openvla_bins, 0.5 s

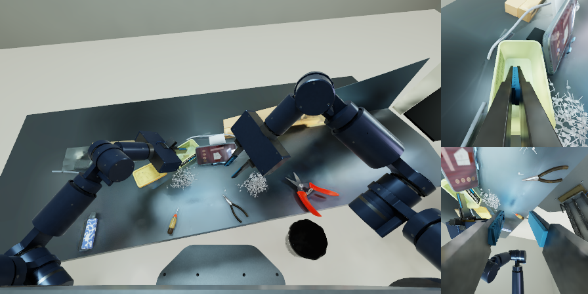R 34 64 618, -54 63 56, 49 77 -41, 35. L -141 14 797, 54 0 84, 65 64 -42, 0. Base. Head 0 57. Camera 720, 0 -54 -84

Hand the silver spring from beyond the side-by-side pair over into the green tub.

128 128 128 128 128 128 95 130 132 138 128 128 128 32 128 128 128 128 128
